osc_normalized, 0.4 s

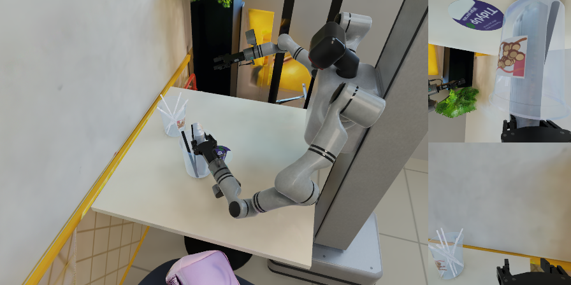R 510 -326 199, 92 26 -30, 27 -96 -1, 64. L 435 174 195, 66 -75 5, 75 66 -8, 37. Camera 166 910 963, 20 -67 -71, -96 -28 0

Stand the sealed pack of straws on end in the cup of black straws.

[0.000, 0.000, 0.000, 0.000, 0.000, 0.000, -1.00, 0.000, 0.004, -0.005, 0.002, -0.009, 0.009, -0.10]
